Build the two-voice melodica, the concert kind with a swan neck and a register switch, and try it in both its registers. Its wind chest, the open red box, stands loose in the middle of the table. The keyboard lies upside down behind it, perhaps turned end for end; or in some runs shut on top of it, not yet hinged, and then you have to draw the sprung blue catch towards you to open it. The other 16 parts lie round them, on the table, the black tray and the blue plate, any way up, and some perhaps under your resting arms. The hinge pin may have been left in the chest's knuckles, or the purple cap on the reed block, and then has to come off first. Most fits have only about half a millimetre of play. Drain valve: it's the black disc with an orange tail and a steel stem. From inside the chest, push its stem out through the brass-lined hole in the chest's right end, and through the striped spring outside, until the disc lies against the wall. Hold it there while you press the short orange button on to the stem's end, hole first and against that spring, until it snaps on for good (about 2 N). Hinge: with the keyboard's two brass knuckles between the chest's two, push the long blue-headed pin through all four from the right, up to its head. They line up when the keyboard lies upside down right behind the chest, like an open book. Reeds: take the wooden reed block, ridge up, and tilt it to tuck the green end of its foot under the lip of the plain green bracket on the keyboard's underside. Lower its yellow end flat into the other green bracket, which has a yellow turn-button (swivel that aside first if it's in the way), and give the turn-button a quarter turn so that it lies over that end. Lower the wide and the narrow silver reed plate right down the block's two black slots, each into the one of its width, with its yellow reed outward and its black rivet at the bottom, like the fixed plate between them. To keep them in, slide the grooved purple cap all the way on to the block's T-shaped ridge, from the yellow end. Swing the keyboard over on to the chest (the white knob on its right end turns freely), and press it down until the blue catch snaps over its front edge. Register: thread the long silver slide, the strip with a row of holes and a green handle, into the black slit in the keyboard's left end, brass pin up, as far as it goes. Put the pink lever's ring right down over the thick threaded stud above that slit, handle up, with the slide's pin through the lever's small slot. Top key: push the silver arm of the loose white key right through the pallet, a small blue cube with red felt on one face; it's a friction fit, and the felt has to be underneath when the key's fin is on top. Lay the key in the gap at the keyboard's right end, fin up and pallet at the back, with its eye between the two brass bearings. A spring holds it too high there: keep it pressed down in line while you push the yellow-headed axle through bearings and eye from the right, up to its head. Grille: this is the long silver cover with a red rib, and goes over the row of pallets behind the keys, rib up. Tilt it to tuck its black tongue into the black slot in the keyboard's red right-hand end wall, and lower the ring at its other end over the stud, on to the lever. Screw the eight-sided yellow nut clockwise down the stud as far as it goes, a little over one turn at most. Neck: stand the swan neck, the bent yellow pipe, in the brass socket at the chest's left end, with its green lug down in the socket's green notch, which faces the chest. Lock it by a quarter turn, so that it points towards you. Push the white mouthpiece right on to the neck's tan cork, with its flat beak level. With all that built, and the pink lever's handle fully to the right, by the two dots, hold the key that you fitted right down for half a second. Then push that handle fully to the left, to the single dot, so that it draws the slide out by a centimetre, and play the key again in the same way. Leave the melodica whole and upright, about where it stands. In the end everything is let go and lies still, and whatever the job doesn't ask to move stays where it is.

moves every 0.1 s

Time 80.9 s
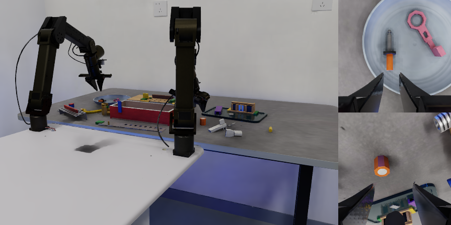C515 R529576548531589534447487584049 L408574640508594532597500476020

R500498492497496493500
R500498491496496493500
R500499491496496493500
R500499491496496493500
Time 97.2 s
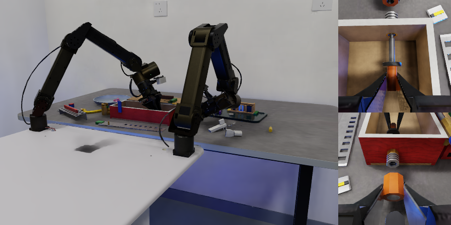C515 R517586548423552537544500590024 L489587561546586478458499409012

L507500496
L509500495
L510500494
L510500495
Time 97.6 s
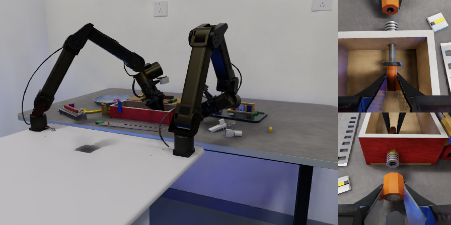C515 R517586548423552537544500590024 L493587560546586478458499409012

L509500495
L508500496
L506500497
L506500497
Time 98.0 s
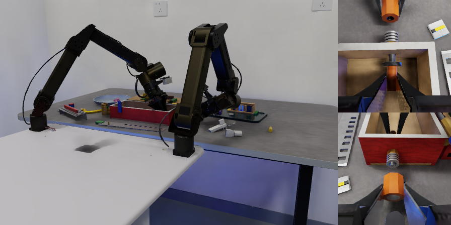C515 R517586548423552537544500590024 L495587558546586478458499409012

L506500497
L506500497
L506500497
L504500498
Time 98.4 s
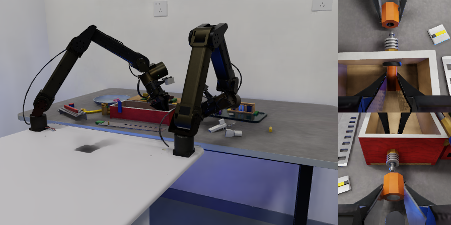C515 R517586548423552537544500590024 L497587557545586478458499409012

hold
hold
hold
R498500501
R496500502
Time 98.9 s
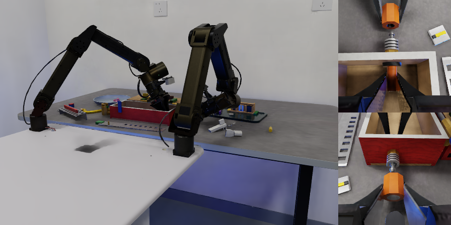C515 R516586548423552537543499590024 L498587557545586478458499409012

R494500502
R494500502
R495500503
R495500503500501501490
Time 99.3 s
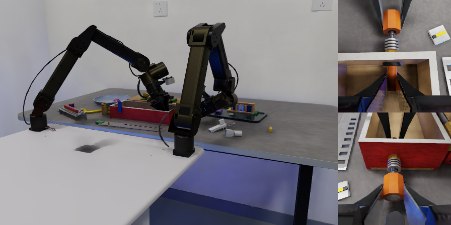C515 R514586548423552537543499590024 L498587557545586478458499409012

R495500503
R495500503
R495500503
R495500503
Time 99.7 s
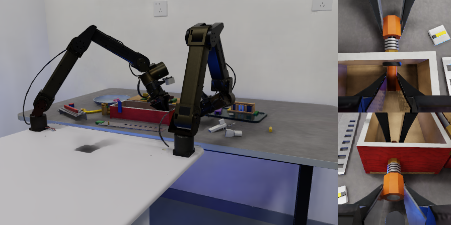C515 R512586549423551538543499590024 L498587557545586478458499409012

R495500503
R496500503
R496500502
R495500502
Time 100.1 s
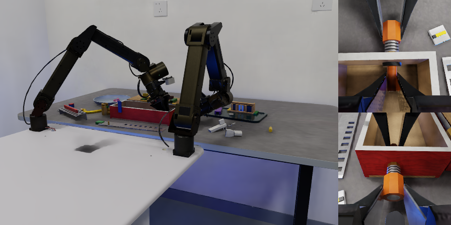C515 R510586550423552538544499590024 L498587557545586478458499409012

R495500503
R495500503
R497500502
R497500501
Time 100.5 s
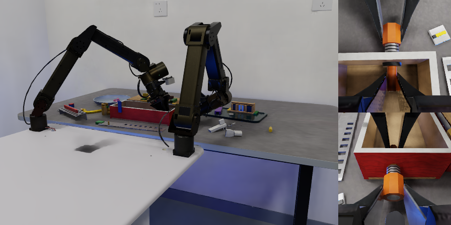C515 R510586551423552538544500590024 L498587557545586478458499409012

R497500501
R497500501
R497500501
R497500501
R497500501
R497500501
R497500501
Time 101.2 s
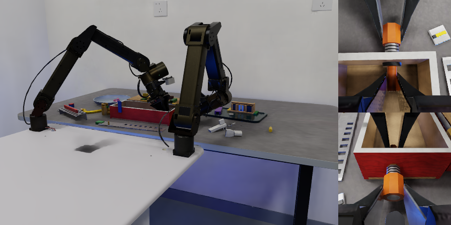C515 R510586551424552538545500589024 L498587557545586478458499409012

R497500501
R497500501
R497500501
R497500501
R499500500
R500500499
R500500500501499500515 L500499500500500499516
R500500500501499500515 L500499500500500499516
R500500500501500500512 L499500500500500500511
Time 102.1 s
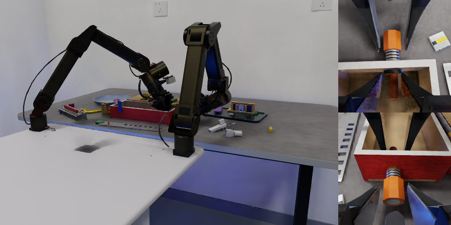C515 R509586551423551538543499590036 L500586556548585478457501410025

R502501499 L492504502500499504500
R503501499 L492503502500499504500
R503500500 L492503502500499504500
R503500500 L492503502500499504500
R503500500 L491504502500499504500
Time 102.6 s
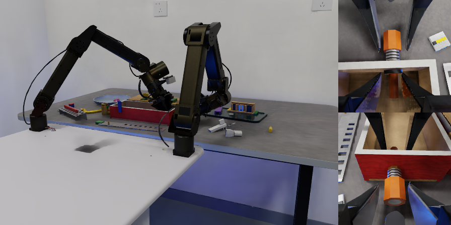C515 R509586551423551538543499590037 L500586556548585478457501410025

R503501500 L492504502500499504500
R503501500 L492503503500498503500
R503501500 L492503503500498503500
R503501499 L493503503500499503500
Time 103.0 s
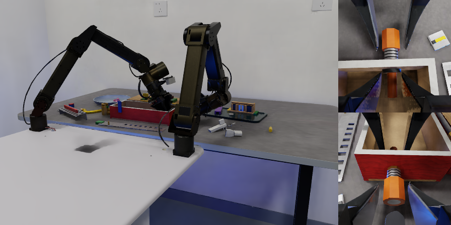C515 R509586551423551538543498590037 L499586556548585478458500409025

R503501499 L494502503
R502501499 L494501503
R502501500 L493501503500499503500
R503500500 L493502503500499503500
R503500500 L493502503500499503500
R502501499 L493502503500499503500
R502501499 L493502503500499503500
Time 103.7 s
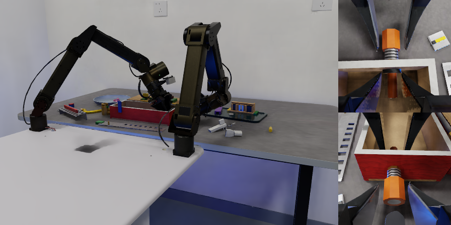C515 R509586551423551538543498590037 L499586556548585478458500409025

R503501499 L493502503500498503500
R503500500 L495502503
R502500499 L496501502
R502501499 L496501502
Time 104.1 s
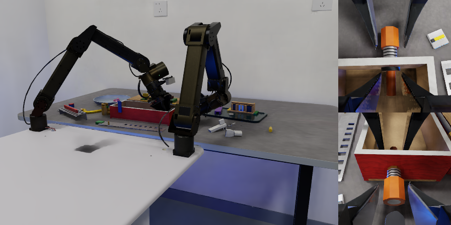C515 R509586551423551538543498590037 L499587556547585477458499409025

R502501499 L497501502
R503500500 L497501502
R503500500 L497501503
R503501499 L497501503
R502501499 L497501502
R502501499 L497501502
R502501499 L497501503
R503501499 L497501503
R503500499 L497501502
R510492496 L495496503
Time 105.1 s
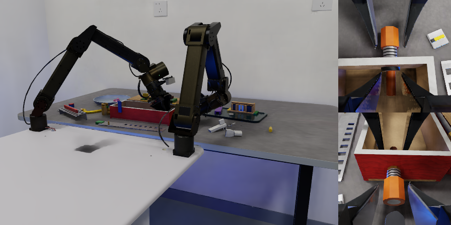C515 R509586551423551538543498590037 L499586556547586477458499409025

R517484492 L493491504
R523482490498501499500 L492488504
R524483490496502498500 L492487504
R529491497492507493500 L492487505
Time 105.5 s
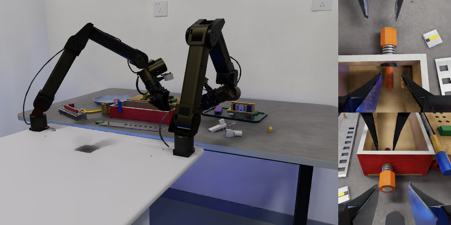C515 R518579550425553540547499589037 L497582556546586478458499409025

R533498503488511490500 L492487505
R535502508487514489508 L492487505
R535503509487517489508 L492487504
R535503510489519489505 L492487505
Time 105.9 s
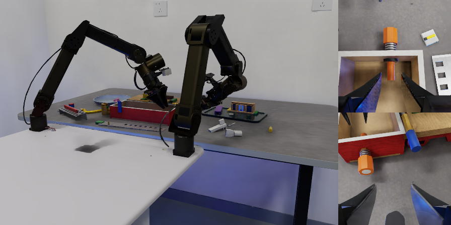C515 R529578553440567544561503579045 L495577558546586478459499409025

R536503510491520490500 L491487506
R536503511493521491500 L489489509500498500500
R536502511494522491500 L488490510500497499500
R535501511496522491500 L486493515499495498500
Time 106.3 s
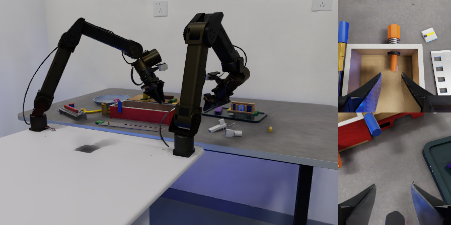C515 R540578558459576550579502562045 L491573561548585479461500408025

R535501511497523492500 L484495519498493498500
R535501511499523493500 L483495522499492497500
R535500511500524494500 L483495522499491496500
R534499511502524494500 L483495522499491496500
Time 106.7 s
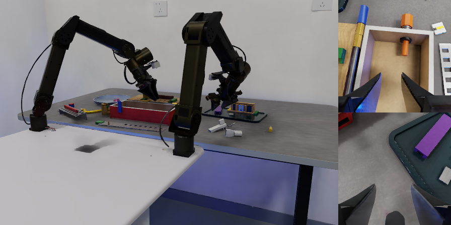C515 R550579562479579557592497538045 L485571569553583483471500404025

R534498511503524494500 L483495523499491496500
R535497511505524495500 L483495524499492496508
R535497511506524495500 L483494523499492496508
R534496511507524496500 L482495523499491496500
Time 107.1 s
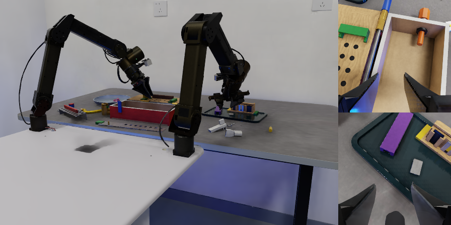C515 R560579566499576564599492512045 L478570578559580488481500402032

R534495511508524496500 L482495522499491496500
R534496511509523497500 L483495523499492496500
R533497510510523498500 L483494523500492496500
R532496510511522498500 L482495523500492496500
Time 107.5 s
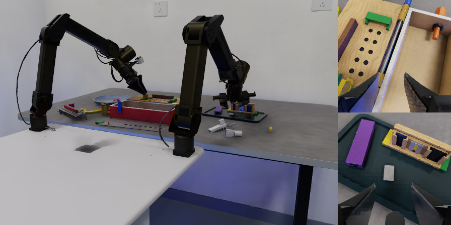C515 R569580569517570570598491484045 L472568587564577495492499400033

R532494510512522498500 L482495523500492496500
R524494507508515498500 L489497514500495498500
R522494506508513498500 L491496512500495498500
R521495505509514498500 L489497512500495498500
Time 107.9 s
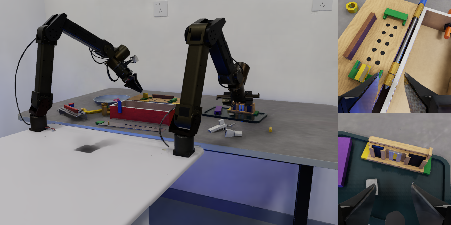C515 R575579572529562572594494467045 L467567593567574499500499400033

R522496505509514498500 L489496513500495498500
R517495503506510498500 L492498509500496499500
R515495502505509498500 L494498507500497499500
R515495502505508498500 L493498507500497499500
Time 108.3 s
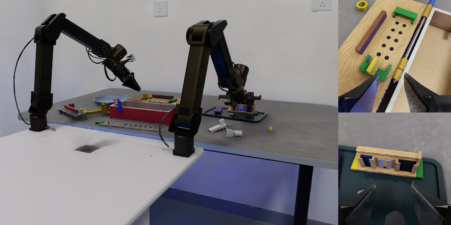C515 R579579574536557574591497458045 L465566597568573503504499400033

R515496501505508499500 L493498508500497499500
R514496501505508499500 L494499507500498499500
R515496501505508498500 L494499506500498499500
R515496500505508498500 L493499506500497499500
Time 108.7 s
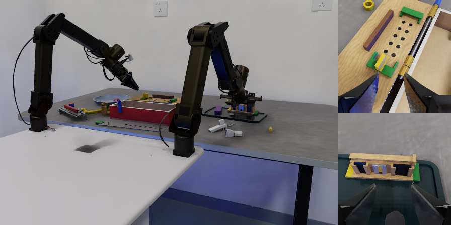C515 R581579575540554574588500453045 L463565599569572504507499400033

R514496500505508498500 L494498505
R512496499503506498500 L496498503
R510496498502505498500 L498499502
R508497498501504498500
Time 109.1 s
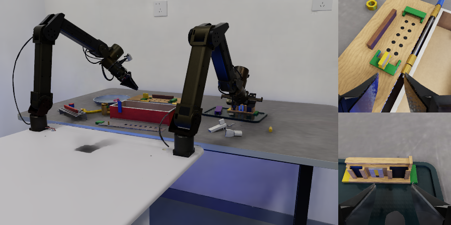C515 R582579575542552574586502450045 L462565600569572505508499400033

R508497498501504497500
R508497498501503497500
R508497499501503498500
R508497498501503498500
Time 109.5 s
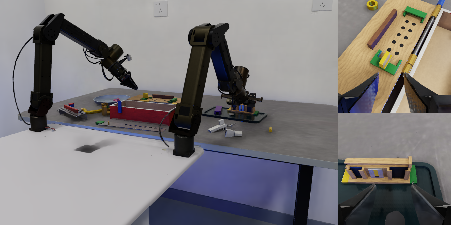C515 R582579576542552574586502449045 L462565601569572505509499400033

R508497498500503498500
R508497498500503498500
R508498497500503498500
R508498497500503498500
R508498497500503498500
R508498497500503498500
R507498497500503498500
R507498497501503498500
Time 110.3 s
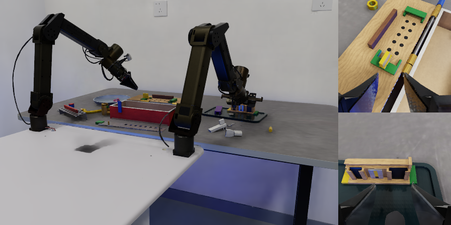C515 R582578576542552574586502449045 L462565601569572505509499400033

R506498498501503498500
R506497499501503498500
R506497499501503498500
R506497499
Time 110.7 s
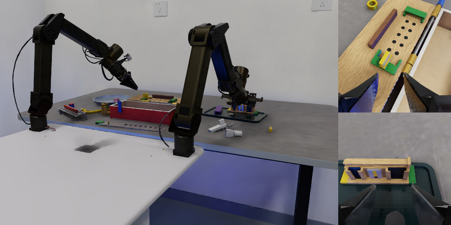C515 R583578575543552574586501449045 L462565601569572505509499400033

R506498499
R506498499
R506498498
R506498498
R506497499
R505497499
R505498499
R506498498
R506498498
R505498499
R505497499
R506497498
R506497498
R505497499
R505498499
R506498498
R506497498
R506497499
R505497499
R505498499
R505498498
R506498498
R506498499
R505497499
R506497499
R506497499
R506497498
R505498498
R505498498
R505497499
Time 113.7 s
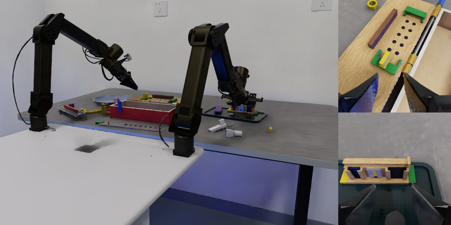C515 R583579575543552574586501449045 L462565601569572506509499400033

R506497499
R506497499
R506497498
R506498498
R506498498
R506497498
R505497499
R505497499
R505497499
R506497499
R506498498
R505498499
R505497499
R506497499
R506498498
R505498498
R505498499
R505497499
R505497499
R508500501501502498500 L501499503500507501500
R510503504503502497500 L502498506500514503500
R510504505503502496500 L502499506500519503500
R510503505504502496500 L501500503499521503500
